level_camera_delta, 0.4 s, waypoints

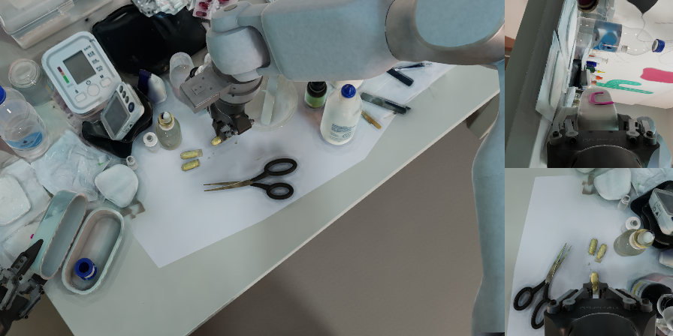R -53 1220 428, -15 98 -10, -59 0 81, 9. L -322 1190 230, 54 -3 84, -16 -98 6, 62. Camera 1262, 0 96 29, 100 0 0

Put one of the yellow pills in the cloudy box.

R496475498500498501491 L500500500500500500459
